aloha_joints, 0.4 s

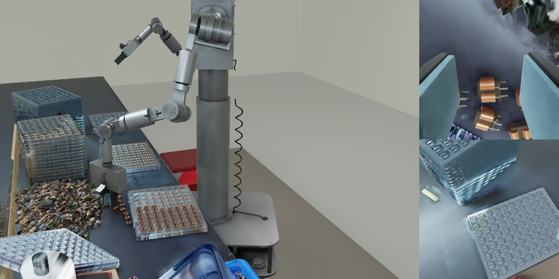R joints 129 -86 71 105 0 -98 -161, 528 -415 404, 72 -3 -69, -1 -100 3, 82. L joints -102 -72 110 -64 -21 71 -64, 381 527 43, 0 1 -100, 82 -58 -1, 34. Torso joints 128. Base. Camera -60 2133 885, 4 -94 -34, -100 -4 0
[-1.776, -1.264, 1.912, -1.120, -0.368, 1.247, -1.123, 0.42, 2.250, -1.503, 1.231, 1.836, -0.005, -1.704, -2.809, 1.00, 0.128, 0.000, 0.000, 0.000]

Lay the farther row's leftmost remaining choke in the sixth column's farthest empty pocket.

[-1.808, -1.291, 1.927, -0.989, -0.367, 1.156, -1.099, 0.43, 2.250, -1.503, 1.231, 1.836, -0.005, -1.704, -2.809, 1.00, 0.128, 0.000, 0.000, 0.000]
